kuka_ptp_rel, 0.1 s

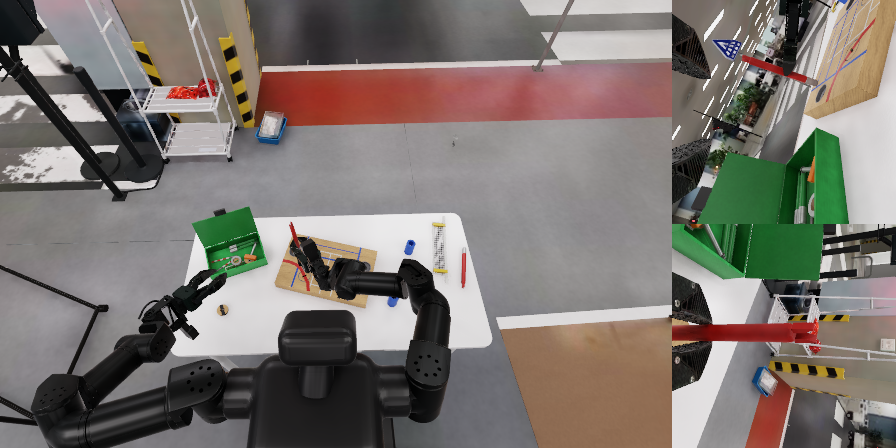R joints -70 -19 104 -85 -79 -7 -40, 591 107 136, 81 45 -37, 50 -87 4, 16. L joints -82 106 -119 -116 -89 16 25, 423 355 226, 80 -55 -25, 43 81 -41, 57. Camera -108 -42 1327, 55 -1 -84, -2 -100 -1

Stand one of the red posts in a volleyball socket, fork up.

R: PTP_REL {A1 1.13, A2 0.51, A3 0.20, A4 1.38, A5 1.54, A6 -2.10, A7 0.75}
R: GRIP(0.0)
L: GRIP(57.6)
